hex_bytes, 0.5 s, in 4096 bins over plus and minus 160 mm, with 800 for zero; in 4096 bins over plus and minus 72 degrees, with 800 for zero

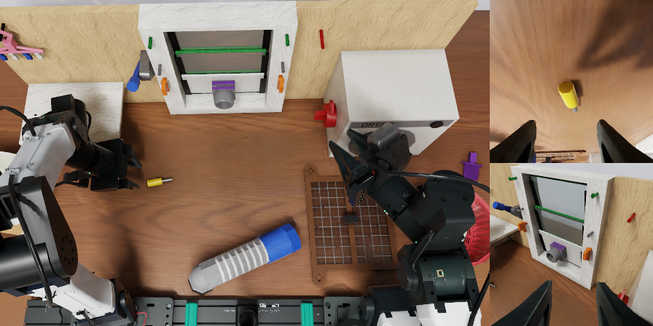R 159 612 251, -54 20 82, 83 0 55, 32. L -237 853 271, 43 90 1, 1 -2 100, 45. Camera 914, 0 94 33, 100 0 0

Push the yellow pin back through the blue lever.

800800800800800800A5A80E7FD8227FE8047FE7E4
